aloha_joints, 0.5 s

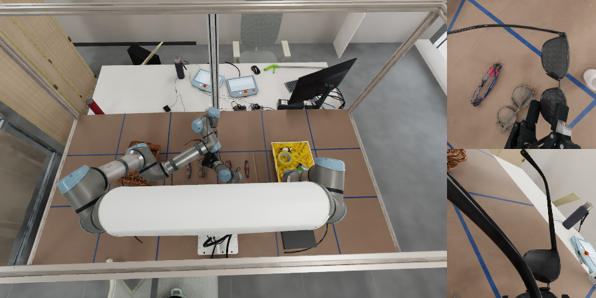R joints 19 -42 62 -22 54 -3, 554 66 105, 80 40 -44, 60 -52 61, 58. L joints -44 -159 -65 -60 -126 -82, 541 52 204, -30 17 -94, 55 -77 -32, 0. Camera -163 -16 1585, 45 -3 -89, -4 -100 1
[-0.768, -2.782, -1.137, -1.052, -2.208, -1.431, 0.00, 0.328, -0.729, 1.079, -0.384, 0.950, -0.055, 0.66]

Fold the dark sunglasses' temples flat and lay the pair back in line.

[-0.729, -2.692, -1.229, -0.834, -2.342, -1.355, 0.00, 0.328, -0.729, 1.079, -0.384, 0.950, -0.055, 0.20]
